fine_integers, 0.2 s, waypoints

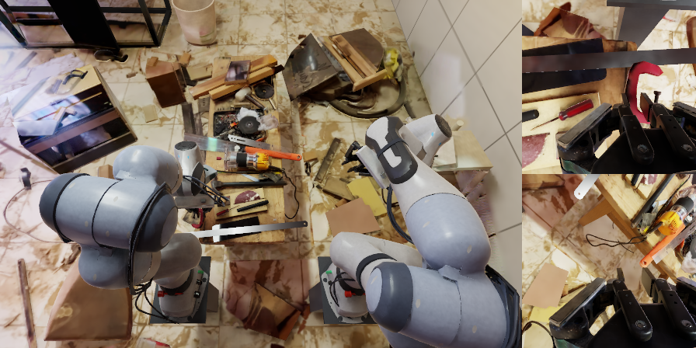R 339 -295 251, 17 44 -88, 65 62 44, 30. L 232 251 54, -32 0 -95, -7 100 2, 22. Camera -164 11 1118, 48 0 -88, 0 -100 0
33858,-29495,25132,-11308,-28228,-7619,2998,23177,25106,5409,979,-28113,-151,2197

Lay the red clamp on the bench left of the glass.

33866,-29483,25139,-11316,-28234,-7614,3019,24576,23679,4072,687,-28556,-56,0
